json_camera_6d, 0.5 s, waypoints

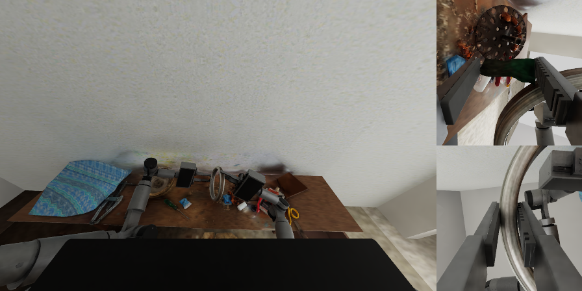R 18 132 572, -90 -43 5, -33 76 56, 13. L -55 191 715, 93 19 33, 34 -79 -51, 42. Base. Camera 753, 0 -77 -64
{"right": {"position": [0.018, 0.132, 0.572], "rotation": [0.275, -0.491, 0.827, -0.331, 0.759, 0.561], "gripper": 0.013}, "left": {"position": [-0.055, 0.191, 0.715], "rotation": [-0.161, -0.582, 0.797, 0.341, -0.791, -0.508], "gripper": 0.042}, "base": [0.000, 0.000, 0.000]}

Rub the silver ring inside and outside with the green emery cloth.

{"right": {"position": [0.018, 0.133, 0.572], "rotation": [0.271, -0.483, 0.832, -0.332, 0.765, 0.552], "gripper": 0.000}, "left": {"position": [-0.035, 0.121, 0.695], "rotation": [0.074, -0.943, 0.326, 0.366, -0.278, -0.888], "gripper": 0.036}, "base": [0.000, 0.000, 0.000]}
